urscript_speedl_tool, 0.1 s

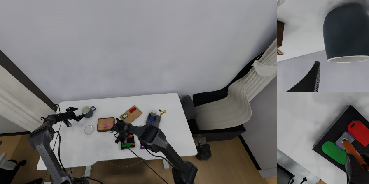R -126 963 316, -1 100 0, 66 0 75, 12. L -515 947 528, 48 64 60, -78 0 62, 99. Camera 1058, -2 79 62, 100 2 0

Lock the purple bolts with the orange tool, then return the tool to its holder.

speedl(in_tool([0.000, 0.000, 0.000, 0.00, 0.00, 0.98]), a=5) # right
rq_move(255) # right
speedl(in_tool([0.000, 0.000, 0.000, 0.00, 0.00, 0.00]), a=5) # left
rq_move(1) # left
